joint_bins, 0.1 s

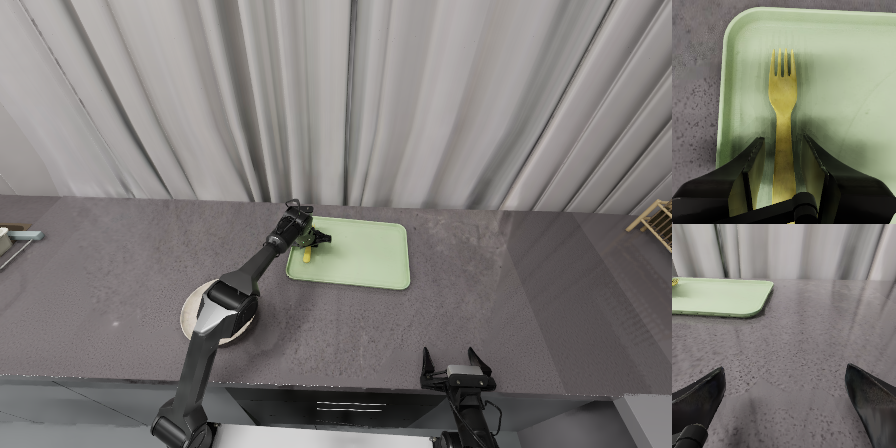R joints 3 -2 3 0 16 -1, 183 -287 52, 97 3 -23, 4 -100 2, 100. L joints -23 131 -125 8 63 -25, 521 87 21, 43 -4 -90, -4 -100 2, 29. Camera -103 -18 787, 68 2 -73, 5 -100 2

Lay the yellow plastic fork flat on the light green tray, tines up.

128 128 128 128 128 128 255 129 123 130 128 127 129 76
